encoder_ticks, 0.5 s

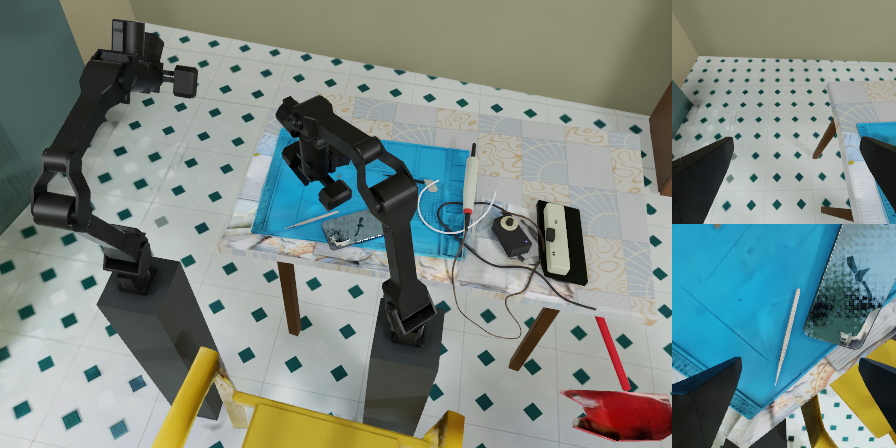R joints 45 107 89 -73 0 88, 241 -54 102, -2 -2 -100, -68 -73 3, 86. L joints 0 70 73 -43 0 1, 354 298 282, 77 0 -64, -1 -100 -1, 86. Camera -535 -261 1148, 56 12 -82, 20 -98 0
2561,3271,3056,1221,2048,3055,86,2046,2846,2884,1553,2049,2055,86

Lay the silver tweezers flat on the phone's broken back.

2582,3285,3025,1266,2048,3176,86,2046,2846,2884,1553,2049,2055,86
